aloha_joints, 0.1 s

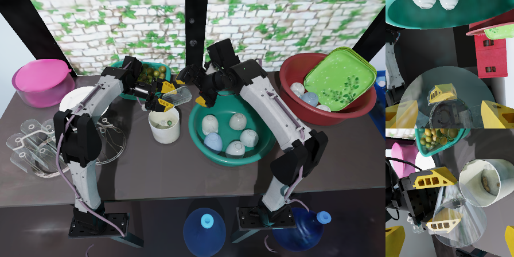R joints 28 98 109 -57 -23 61, 361 -40 318, 37 65 -67, -23 -63 -74, 90. L joints -17 120 110 -59 74 -105, 382 26 254, -17 -95 -27, 97 -22 13, 55. Camera -147 -27 854, 55 -3 -84, -4 -100 0
[-0.292, 2.086, 1.925, -1.029, 1.283, -1.828, 0.58, 0.497, 1.717, 1.900, -0.994, -0.395, 1.063, 0.95]

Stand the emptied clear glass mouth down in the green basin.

[-0.278, 2.122, 1.905, -1.044, 1.345, -1.807, 0.15, 0.507, 1.716, 1.862, -0.967, -0.374, 1.075, 0.96]
